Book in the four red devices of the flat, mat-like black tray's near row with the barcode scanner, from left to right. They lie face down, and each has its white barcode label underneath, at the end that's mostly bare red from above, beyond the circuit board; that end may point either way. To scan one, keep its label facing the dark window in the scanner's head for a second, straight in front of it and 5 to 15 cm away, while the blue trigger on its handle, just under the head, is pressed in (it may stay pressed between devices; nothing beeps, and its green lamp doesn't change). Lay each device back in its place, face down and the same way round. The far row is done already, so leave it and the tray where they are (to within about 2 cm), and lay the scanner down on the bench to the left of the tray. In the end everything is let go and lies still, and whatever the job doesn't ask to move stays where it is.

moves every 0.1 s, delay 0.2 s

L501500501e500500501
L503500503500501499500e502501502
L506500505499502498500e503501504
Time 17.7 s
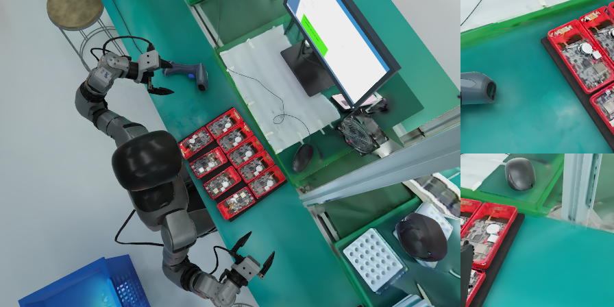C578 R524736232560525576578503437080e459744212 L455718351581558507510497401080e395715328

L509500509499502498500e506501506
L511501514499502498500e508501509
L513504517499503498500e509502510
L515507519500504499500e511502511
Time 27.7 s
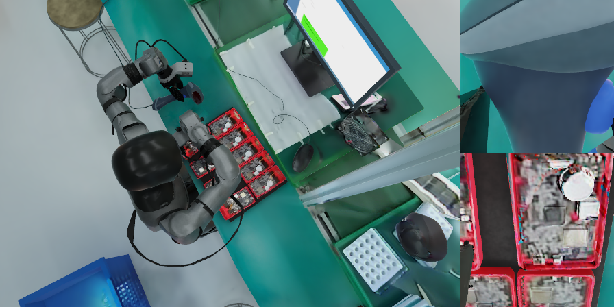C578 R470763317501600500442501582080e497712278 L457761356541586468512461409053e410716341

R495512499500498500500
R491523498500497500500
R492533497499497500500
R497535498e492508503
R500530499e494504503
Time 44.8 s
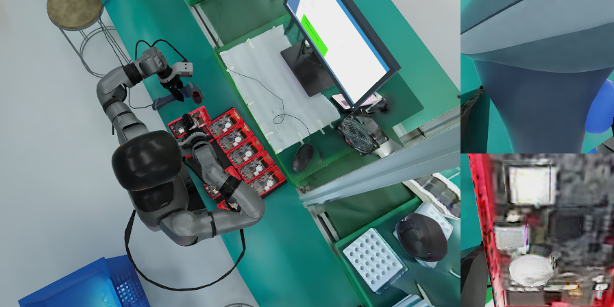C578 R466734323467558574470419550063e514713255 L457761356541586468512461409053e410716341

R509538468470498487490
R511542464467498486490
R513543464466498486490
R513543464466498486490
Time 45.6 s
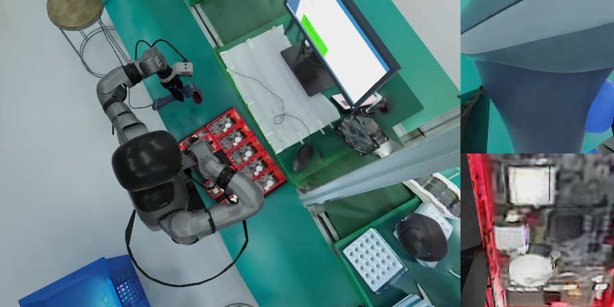C578 R474757304490597523448476582063e512707261 L457761356541586468512461409053e410716341

R508539486488501495490
R506532493494501498490
R506526497
R505520498
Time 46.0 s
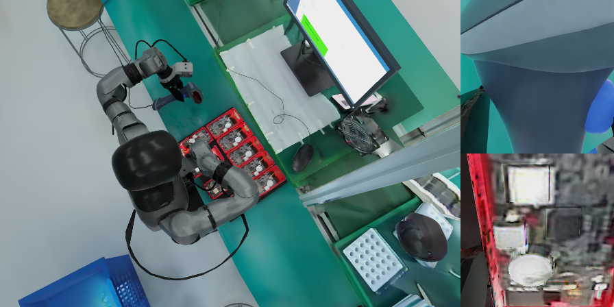C578 R477770297499600501447499585063e509710265 L457761356541586468512461409053e410716341

R504516498
R503510498
R502505497
R500503496498500500515
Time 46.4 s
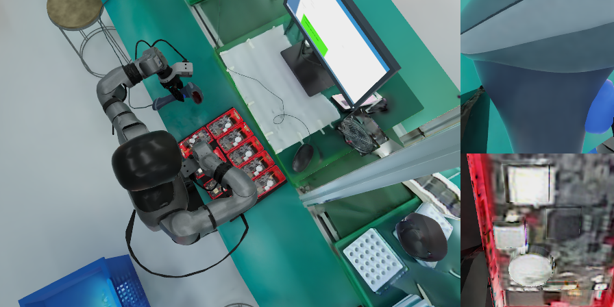C578 R478776298500600501447500585063e509713265 L457761356541586468512461409053e410716341

R499503496498500500515
R499503496498500500512
R499503496
R499502497
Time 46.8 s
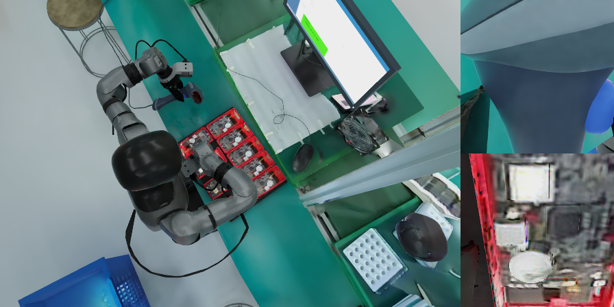C578 R479777298501600501447500585076e509713265 L457761356541586468512461409053e410716341

R500501498
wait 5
R500489500
R500477500
R506468489
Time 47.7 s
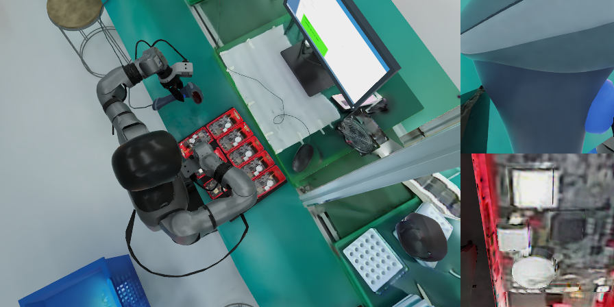C578 R479777297501600500447501585076e509713265 L457761356541586468512461409053e410716341

R511467479501499501500
R519478465501497501500
R521489458501495501500
R517497462500495501500
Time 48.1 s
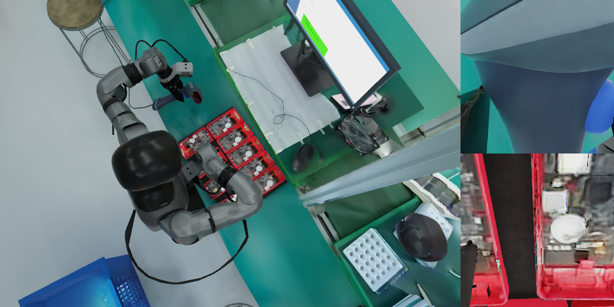C578 R483768292501600500448501585076e513707259 L457761356541586468512461409053e410716341

R511499471500495501500
R504500485500496501500
R502500493
hold
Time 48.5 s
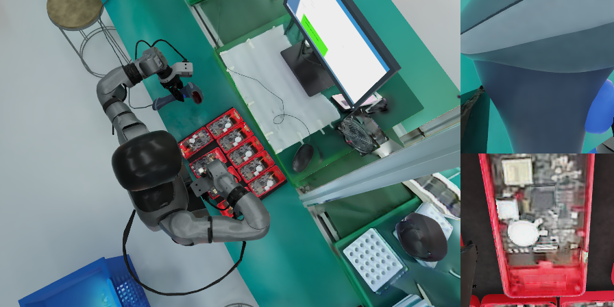C578 R490765280500600499446501584076e517703245 L457761356541586468512461409053e410716341

hold
hold
hold
hold
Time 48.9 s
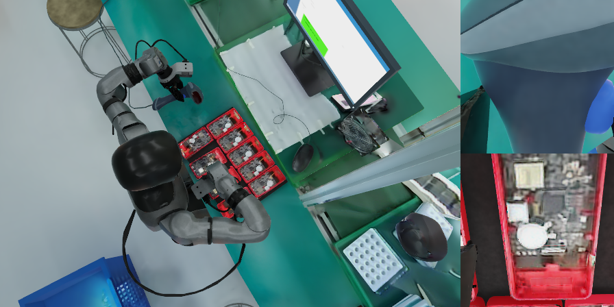C578 R490766279500600499445501583076e517703244 L457761356541586468512461409053e410716341

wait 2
R502511501500498500500
R504521503500497500500
R505527503
R505527502
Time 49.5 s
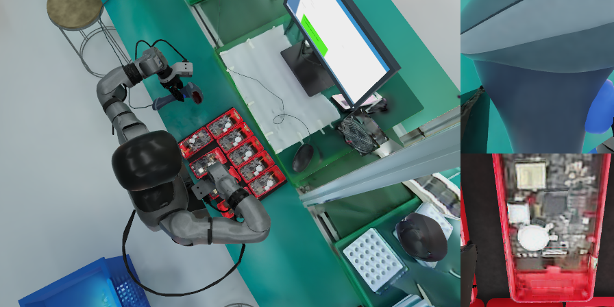C578 R490768279499600499444500583076e517704244 L457761356541586468512461409053e410716341

R504522501
R503517501
R502509501
R501504501
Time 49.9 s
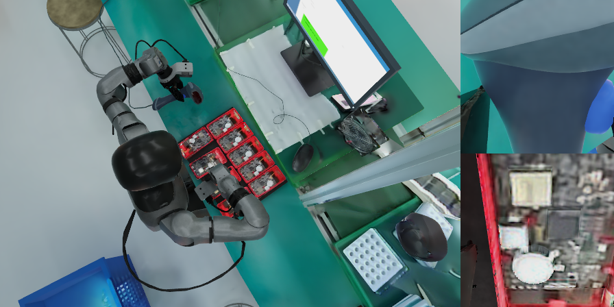C578 R491776280499600499443501582076e516708245 L457761356541586468512461409053e410716341

R500501501500499499460
R500501501500499500460
R500500500500500499460
R500500499500500500460
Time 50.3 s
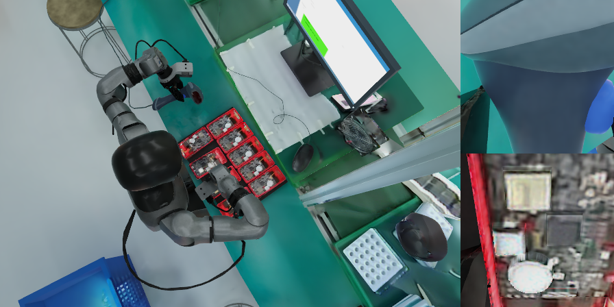C578 R491778280499600500442500582063e516710246 L457761356541586468512461409053e410716341

R500500499500500500460
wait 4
R499497498
R497493498
R495479499
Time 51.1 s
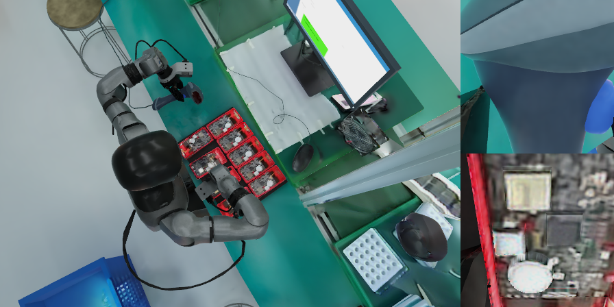C578 R491778280500600500442500581063e516709245 L457761356541586468512461409053e410716341

R494466502
R485457519511502506490
R475454535520503512490
R469453551528503516490
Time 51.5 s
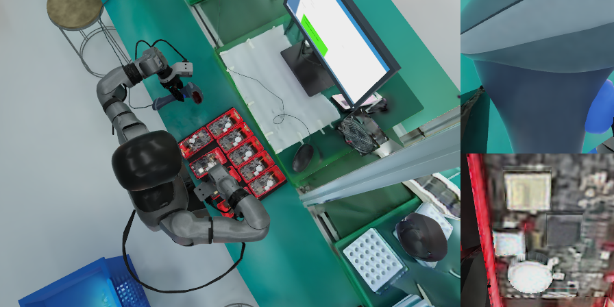C578 R491770280501600501442500581063e517706244 L457761356541586468512461409053e410716341

R468453558531504517490
R468453561533504518490e499515508
R468452562534505518490e498522513
R471451563535505517490
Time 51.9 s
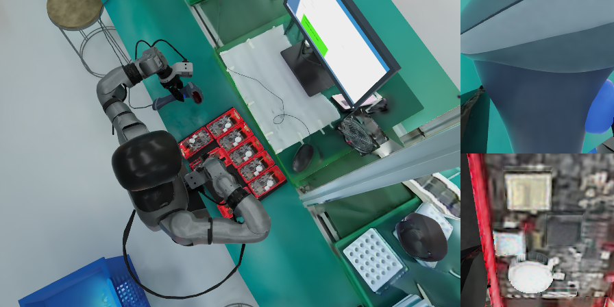C578 R481756295484594530448466578063e516704244 L457761356541586468512461409053e410716341

R475448564536506515490
R480457553529506514490
R486464543524505511490
R495476526515504506490
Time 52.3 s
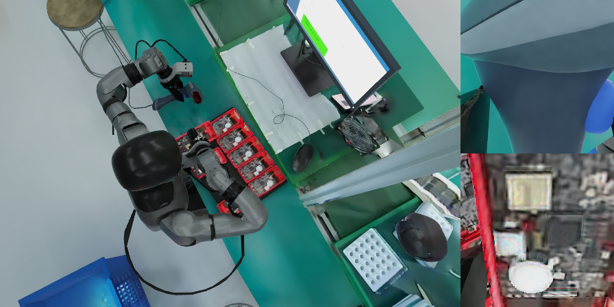C578 R469741315468572562462430561063e515711250 L457761356541586468512461409053e410716341

R500485514509503503490
R502491507505502501490
R501492505504501501490
R500492505503500501490
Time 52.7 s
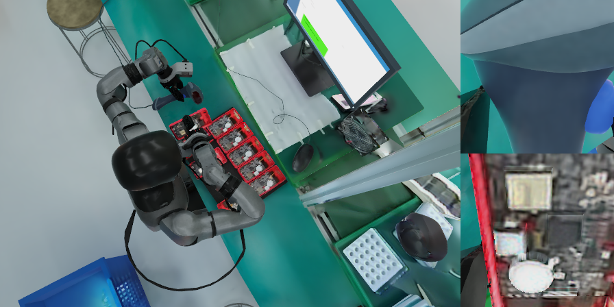C578 R466736322466560573469420552063e514713254 L457761356541586468512461409053e410716341

R500492504503500501490
R500494503
R499497501
R499498501
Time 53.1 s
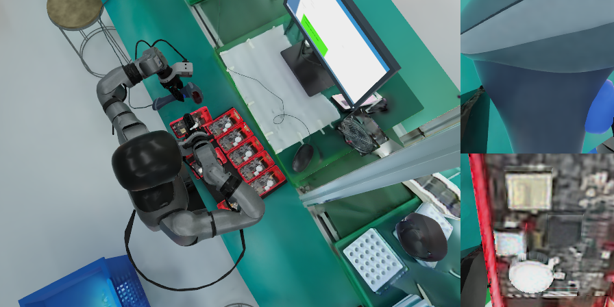C578 R467734323467558574470419550063e514713255 L457761356541586468512461409053e410716341

hold
hold
hold
hold
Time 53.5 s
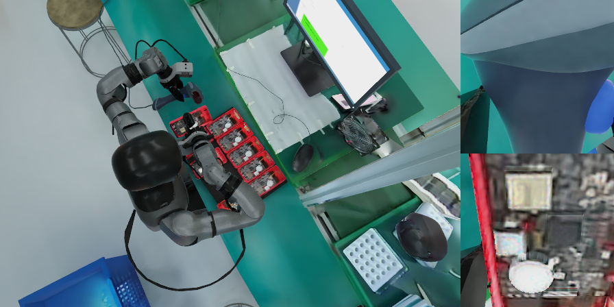C578 R467734324466557575470418549063e514714255 L457761356541586468512461409053e410716341

hold
hold
hold
hold
hold
